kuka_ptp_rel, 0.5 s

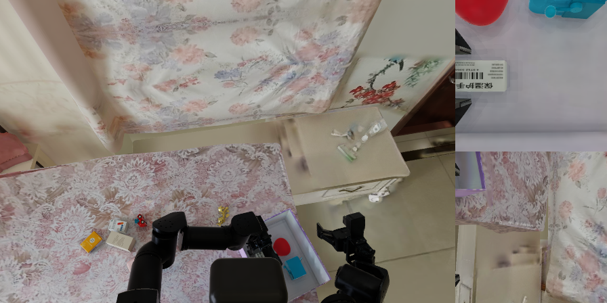R joints 23 -8 -25 -151 13 72 51, 348 -334 235, 77 22 -60, 25 -97 -4, 94. L joints -52 7 -98 -83 -23 15 -71, 286 -100 24, -16 -7 -98, -42 91 1, 48. Camera 24 41 1359, 47 -1 -88, 0 -100 1

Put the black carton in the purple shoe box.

R: GRIP(94.2)
L: PTP_REL {A1 -0.24, A2 0.22, A3 0.06, A4 -0.75, A5 -0.20, A6 0.23, A7 -0.37}
L: GRIP(52.0)
